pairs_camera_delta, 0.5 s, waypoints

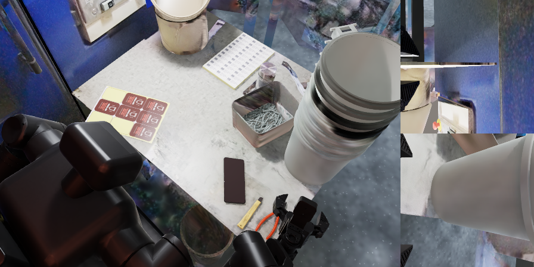R 326 221 1057, 41 -30 86, 86 43 -26, 108. L -448 -11 1349, 16 -85 50, 0 -50 -86, 34. Camera 1161, 0 -51 -86

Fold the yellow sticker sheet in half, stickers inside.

L: position x=+7 y=-20 z=+15 rotation rx=+0.0 ry=+0.3 rz=+0.2 grip=-1
